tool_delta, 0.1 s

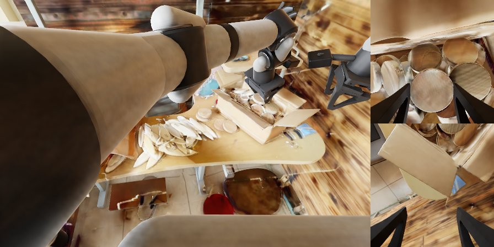R 381 287 377, -7 99 13, 33 -10 94, 58. L 260 367 493, 30 93 21, 42 7 -90, 49. Base. Camera 483, 1 71 70, 100 -1 0

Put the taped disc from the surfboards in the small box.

R500500500500500500501 L499500501500500500515 B500500500
